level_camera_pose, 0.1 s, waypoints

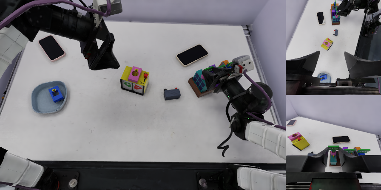R 265 551 373, -39 4 92, 92 -1 39, 39. L -70 392 328, 79 58 20, 29 -5 -96, 95. Camera 698, 3 90 44, 100 -3 0
R566638343461504592592499539039 L483598332579558520529495404095

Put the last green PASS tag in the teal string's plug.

R567636343462500592592499538000 L482598332579558520528494404095
